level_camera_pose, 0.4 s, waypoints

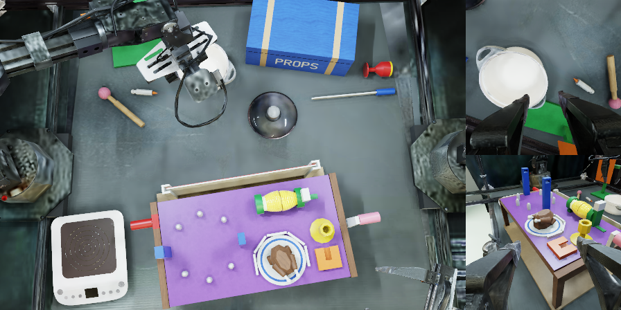R 233 746 -73, -94 9 32, 32 -1 95, 63. L -107 815 353, 3 100 -1, -83 2 -55, 33. Camera 949, -1 98 21, 100 1 0
R558687232406509532532499595063 L473704338503600499417502445033

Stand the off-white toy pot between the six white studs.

L470711341500600499417500444032
